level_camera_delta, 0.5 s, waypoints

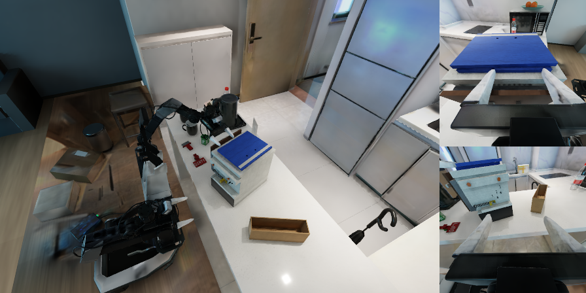R -147 860 466, 92 6 38, 37 10 -92, 101. L 32 767 830, 64 19 -75, -76 0 -65, 96. Camera 1055, 0 70 71, 100 0 0

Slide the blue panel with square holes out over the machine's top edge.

L525501469500500500499
